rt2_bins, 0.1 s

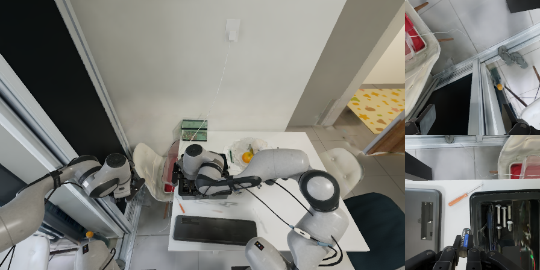R 407 5 191, 2 8 -100, 100 -6 1, 14. L 381 347 217, 11 21 -97, -89 46 0, 89. Camera -88 -31 1146, 69 -3 -73, -3 -100 2

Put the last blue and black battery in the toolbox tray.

0 140 129 128 134 128 128 255 128 128 128 128 128 128 0
